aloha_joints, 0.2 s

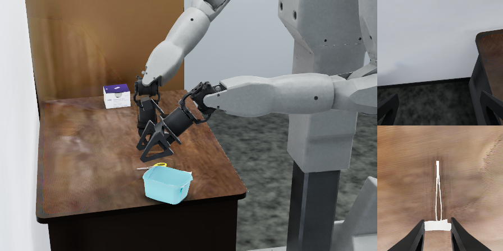R joints -42 -31 85 61 62 36 43, 538 -179 35, 0 0 -100, 8 100 0, 28. L joints -6 9 0 -97 0 40 0, 598 290 240, 79 8 -61, -1 -99 -15, 89. Torso joints -65. Base. Camera 713 1591 883, -16 -90 -40, -98 18 0
[-0.102, 0.152, 0.000, -1.701, 0.003, 0.693, -0.005, 0.99, -0.741, -0.546, 1.477, 1.073, 1.083, 0.636, 0.754, 0.31, -0.065, 0.000, 0.000, 0.000]

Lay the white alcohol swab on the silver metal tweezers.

[-0.102, 0.152, 0.000, -1.701, 0.003, 0.693, -0.005, 0.99, -0.738, -0.545, 1.478, 1.070, 1.087, 0.633, 0.749, 0.25, -0.065, 0.000, 0.000, 0.000]
